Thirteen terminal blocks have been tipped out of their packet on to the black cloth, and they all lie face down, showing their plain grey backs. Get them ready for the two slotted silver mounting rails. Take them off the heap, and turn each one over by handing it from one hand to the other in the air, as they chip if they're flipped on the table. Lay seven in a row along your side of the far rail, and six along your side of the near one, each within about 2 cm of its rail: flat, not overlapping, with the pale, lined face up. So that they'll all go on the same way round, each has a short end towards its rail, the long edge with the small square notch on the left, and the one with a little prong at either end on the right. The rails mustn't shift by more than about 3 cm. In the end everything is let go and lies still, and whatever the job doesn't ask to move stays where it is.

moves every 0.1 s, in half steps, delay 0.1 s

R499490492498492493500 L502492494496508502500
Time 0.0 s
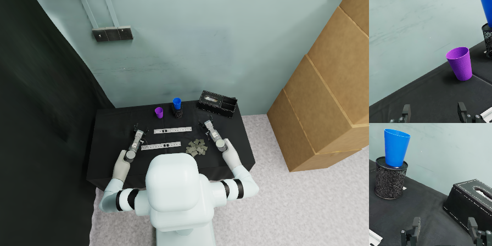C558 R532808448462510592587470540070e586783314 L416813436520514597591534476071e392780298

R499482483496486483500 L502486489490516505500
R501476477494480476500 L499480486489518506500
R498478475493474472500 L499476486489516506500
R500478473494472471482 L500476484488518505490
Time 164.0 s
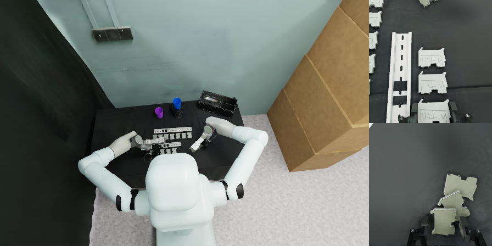C558 R523832400476597494428486568046e587724358 L454833391557582506511499401047e378736334

R497506503 L499508499
R497502500501500501477 L499504499500500500514
R497500500501500501477 L499502499500500500507
R500500500500500500484 L499502499500500500505
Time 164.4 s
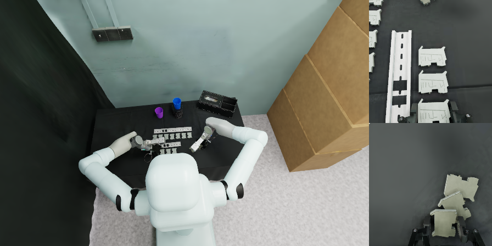C558 R523833400476597494429486569037e587725358 L454834391557582506511499401051e378736334

R499500501500500500489
R499500501500500500489
R499500499500500500489
R500484500 L499484499
R500468500 L499468499
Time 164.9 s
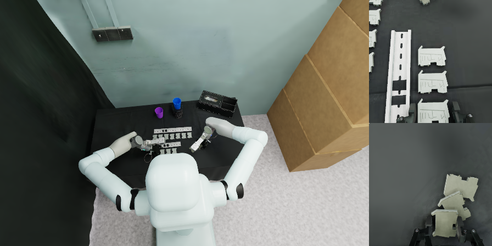C558 R523833400476597494429486569035e587724358 L454834391557582506511499401054e377736333

R493450502496500510490 L500456500511508496500
R487444499491500519490 L500452503519514493500
R484444500490500520490 L497452500526516491506
R480444501490500520490 L499452501531520490506
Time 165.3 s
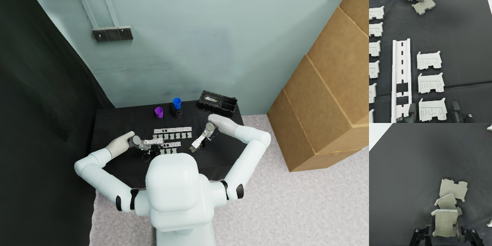C558 R521824399468594489429484569035e590722356 L454826391560579509505508400055e374733330

R476446500490500520490 L499454499532522488505
R475448502490500520490 L496454499533522489500
R472450499490500520490 L494454498532520491500
R470450498488500519490 L496452499531520490500
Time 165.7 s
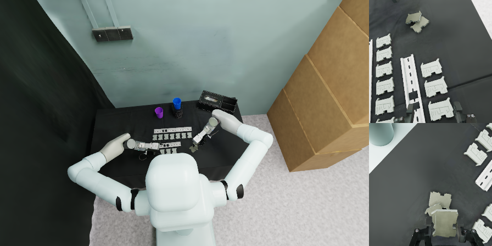C558 R515813398454587482432479570035e591722355 L453818390568572517491531405060e370730323

R470454495488500519490 L496452499532522488500
R467456495490500520490 L496454499533522489500
R464458492490498520490 L496454499531522490500
R464458492488498519490 L497454497531522490500
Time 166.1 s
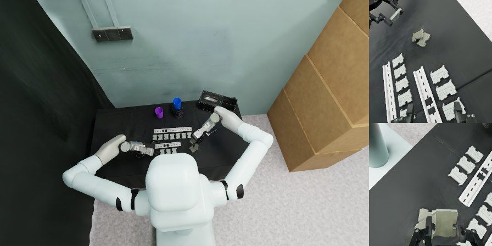C558 R509804396442578475435475571035e591722355 L452808390576562520479553418060e367729317

R461458492488500519490 L494456500533520489500e491506474
R461460492488500519490 L493456499532520488500e493508478
R461460490487498521490 L494458498531520490500
R460462488487498521490 L493458499531520490500
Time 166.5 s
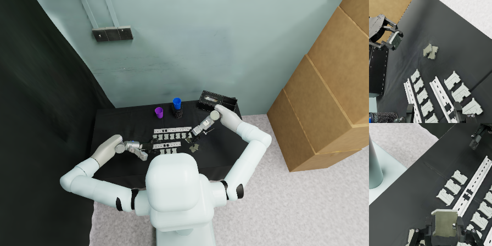C558 R501795395432566468438472573035e590723356 L452799389584551520472572436060e366729313

R458462490490500520490 L496456499532520488500
R458462490490500520490 L494458498531520490500
R458462490487498521490 L497458497531520490500
R458466487487498521490 L496456499533520489500
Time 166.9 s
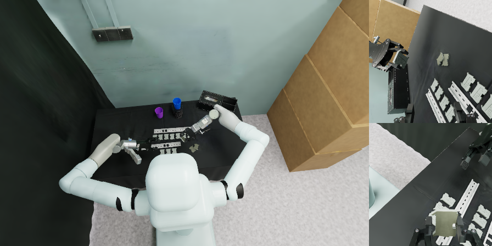C558 R492786392423552463442469575035e588725357 L451791388590539517470586459060e365730312

R457468489488498519490e482504511 L497456497533522489500
R457466489488498519490e481502513 L499456499531522490500
R457468489488498519490 L503456500531520490500
R457468486488500519490 L504456498532520488500
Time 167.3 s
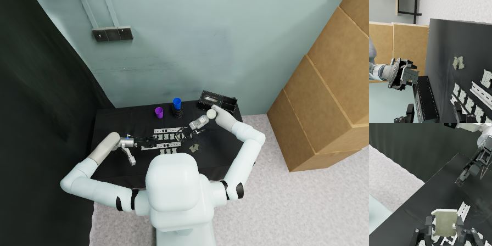C558 R484779390417537458446467577035e584727360 L451782386595530510472595486060e366732312

R455472484488500519490 L505456497532522488500
R452470485487498521490 L507456495531522490500
R459476486490498518490 L511462496526518491500
R468484488492498515490 L511472499521514492500
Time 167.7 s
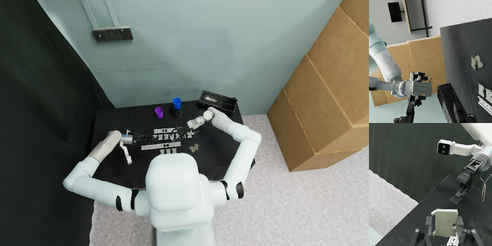C558 R475773387413522455450467580035e581731361 L452774385598521500479597511060e367734315

R475488492494500510490 L511480499517510493500e505490518
R480492493495500509490 L510484501512508495500e504484517
R487492497498500506490 L506490500508506499500
R487494497495500506490e490498505 L509492502508504499500
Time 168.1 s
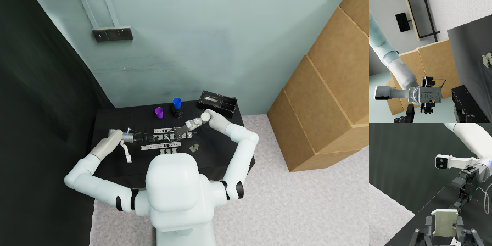C558 R471771386412514454452466581035e579733362 L453770384598517496484596522060e368733317

R487494497495500509490 L513492501510506498500
R487500494496500507490 L515492498510508495500
R486498495493500507490 L516492500510506495500
R488498495493500507490 L513494501508504497500
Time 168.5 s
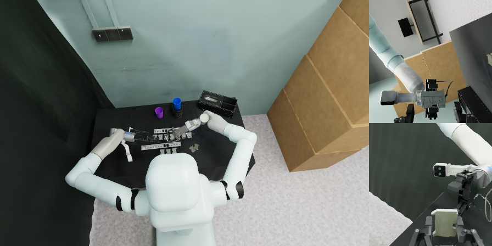C558 R468769385412508454454466582035e577734363 L456769384598516492487595529060e368733319

R493500496 L508496499504504498500
L504498501e502492507
hold
hold
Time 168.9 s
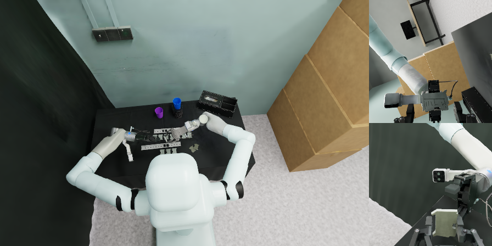C558 R467769384412505453454467583035e576736363 L457769384598515490488594531060e369733321

L501496501
L501496501
hold
hold
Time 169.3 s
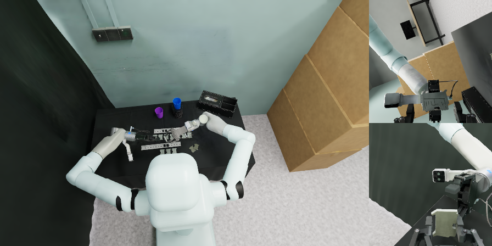C558 R466769384412504453455467583035e576736363 L457768384598515491488594531060e369733321

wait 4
L507502504497496503500
L516504506495494503500
L523502504495496503500
L526504504495498503500
L526504501495498503500
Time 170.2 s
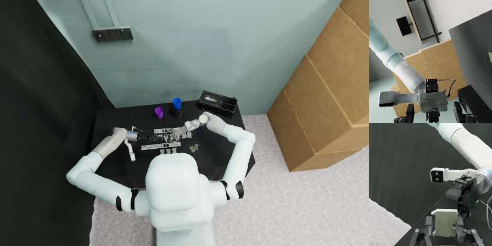C558 R466769384412504453455467583035e576736363 L460769386598517494485595528060e369733321

L517502499
L513500498
L514502499e503490508
L517502499e504488511
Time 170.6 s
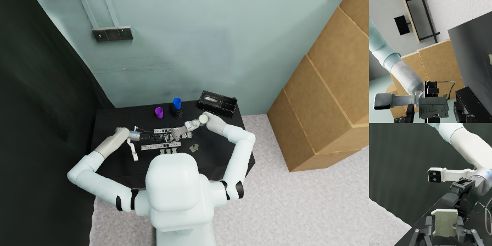C558 R466769384412504453455467583035e576736363 L464770386598518494484595526060e370733322

L510502498
L507500498
L510502498
L510502498
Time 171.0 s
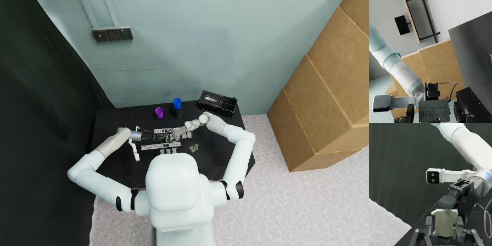C558 R466769384412504453455467583035e576736363 L466770386598518494484595526060e370731323

L504502498
L501502499499500499478
L501502499499500499478
L501502499499500499484
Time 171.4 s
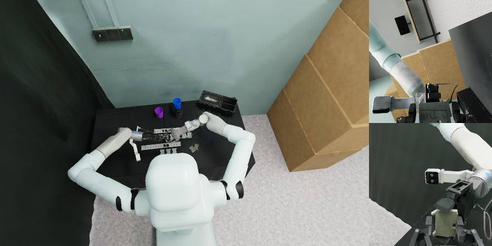C558 R466769384412504453455467583035e576736363 L467770386598518494484595526050e370732324

L501500499500500500491
L501500499500500500491
L501500499500500500491
L501500499
L501498499
L500498500
L500498500
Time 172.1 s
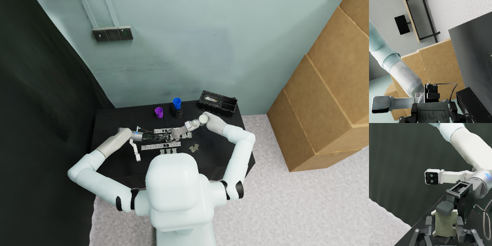C558 R466769384412504453455467583035e576736363 L467770386598518494484595526047e370732324

R500500500500500500514
R500500500500500500513
R500500500500500500511
hold
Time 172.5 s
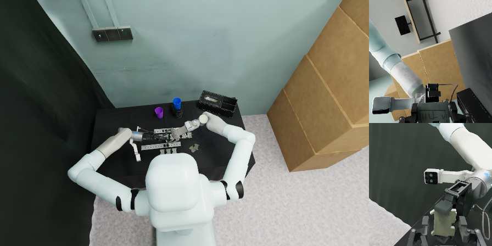C558 R466769384412504453455467583045e576736363 L467770385598518494484595526047e370732324

hold
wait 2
R516504506511498494500 L484506497492494503490
R529508512519498487500 L471514490482488505490
R542514521523498486500 L464526489474482509490
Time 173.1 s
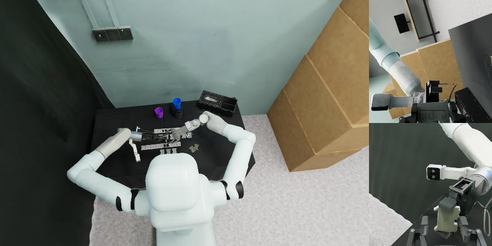C558 R468770385412509453453464581047e577735363 L465771385598519496482596521047e369731322

R548522521523498486500 L466532494469480510490
R551530521522498484500 L467536495469480510490
R550532522522496484500 L470536498471480512490
R548534521522496484500 L473540497471480512490
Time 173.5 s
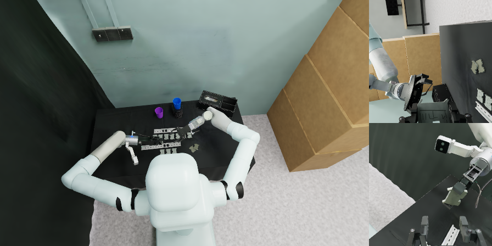C558 R477775388415526453447457573047e580730362 L459777385597526506475597498047e366729316

R547536520522496484500 L473538497469478510490
R548536518520496483500 L474542499469478510490
R548536518520496483500 L475542502469480510490
R545538518520496483500 L477542501469480510490
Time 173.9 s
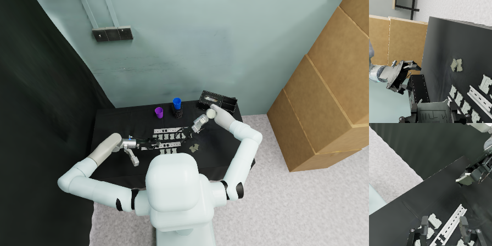C558 R487783391421542455439454564047e582727361 L454784385593534514470591472047e365727312

R545538518519496482500e503476500 L477542501471480512490
R544538517519494482500e500476500 L477542501471480512490
R545540516520494480500 L479542503468478512490
R541540514519494482500 L479542503468478512490
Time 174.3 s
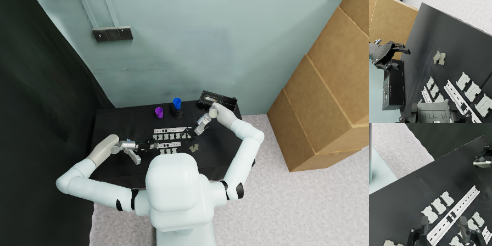C558 R496792395429558459430454555047e582724361 L449793386587545519470580449047e364725311

R542540513516494482500 L482542503469480510490
R542542513516494482500 L482542503469480510490
R542542513516494479500 L482544503469480510490
R538540512516494479500 L483544504469480510490
